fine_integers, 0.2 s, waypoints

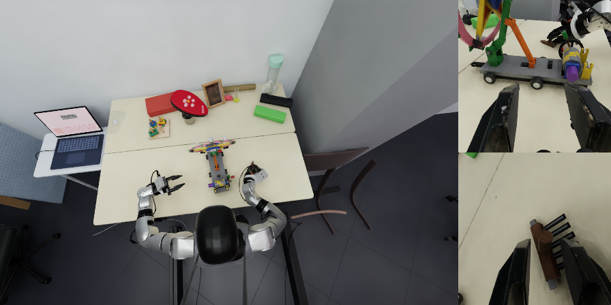R 336 -180 21, 80 -30 -52, -60 -51 -62, 25. L 276 184 121, 33 -93 -15, -94 -33 1, 38. Camera 45 -41 994, 38 -2 -93, -9 -100 -2
33551,-18050,2087,-21384,14210,-13978,2521,27578,18407,12140,15825,-11144,13563,3755

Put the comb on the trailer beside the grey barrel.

33652,-18237,2186,-21331,14279,-13974,2388,27567,18399,12125,15824,-11142,13562,3810
